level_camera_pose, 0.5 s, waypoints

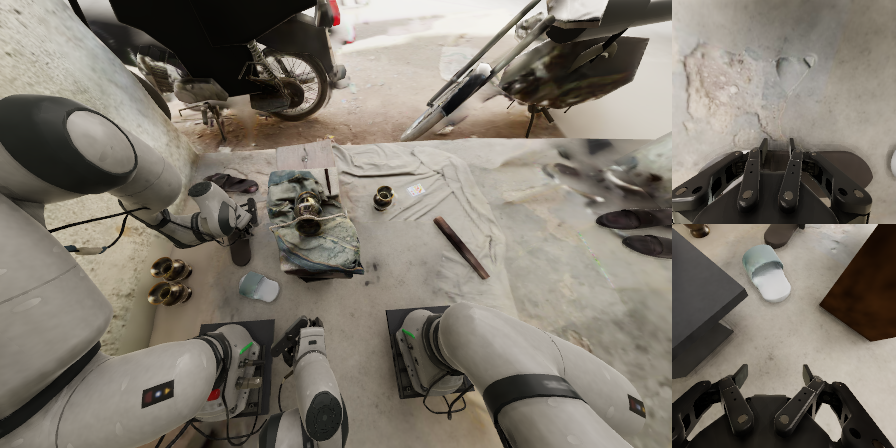R -89 778 -73, -26 91 31, 72 -4 69, 89. L -367 839 332, 6 100 1, 30 -1 -96, 40. Camera 864, 4 91 41, 100 -5 0
R478694232474591531572496569089 L408710333506600501530499404040

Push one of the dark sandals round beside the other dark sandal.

R478694232474591532572496570089 L393710331505600500546498411040
